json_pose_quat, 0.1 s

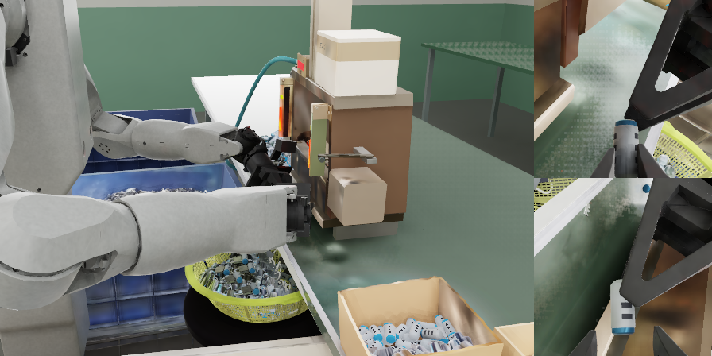R 549 -127 81, 28 88 -37, 9 36 93, 32. L 544 -87 74, 30 -88 -37, -88 -41 25, 13. Camera 297 -1098 527, 18 92 -35, 98 -19 0
{"right": {"position": [0.549, -0.127, 0.081], "rotation": [0.092, 0.118, 0.819, 0.553], "gripper": 0.032}, "left": {"position": [0.544, -0.087, 0.074], "rotation": [0.384, 0.734, -0.384, 0.407], "gripper": 0.013}}

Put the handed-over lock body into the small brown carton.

{"right": {"position": [0.551, -0.119, 0.075], "rotation": [0.097, 0.120, 0.822, 0.549], "gripper": 0.033}, "left": {"position": [0.543, -0.089, 0.074], "gripper": 0.000}}
